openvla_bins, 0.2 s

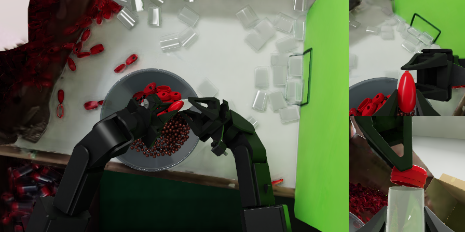R 30 -23 1086, -80 -43 -42, 60 -61 -53, 38. L -8 -15 1040, 75 -36 55, 56 79 -25, 18. Camera 1298, 0 -6 -100

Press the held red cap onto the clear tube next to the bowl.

128 128 128 128 128 128 80 127 127 128 128 128 128 9
